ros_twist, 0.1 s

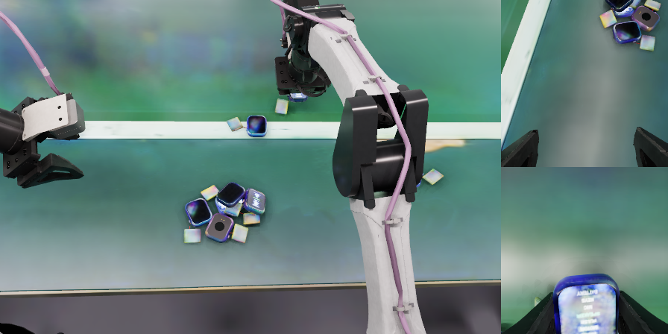R 563 -160 48, 29 -6 -95, 4 -100 7, 40. L 342 231 150, 15 -59 -79, -97 -24 -1, 67. Camera -7 2 715, 50 -7 -86, -4 -100 6

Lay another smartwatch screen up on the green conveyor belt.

right_twist: {linear: {x: 0.004, y: -0.009, z: -0.074}, angular: {x: 0.00, y: 0.00, z: 0.00}}
right_gripper: {position: 0.030}
left_twist: {linear: {x: 0.000, y: 0.000, z: 0.000}, angular: {x: 0.00, y: 0.00, z: 0.00}}
left_gripper: {position: 0.068}
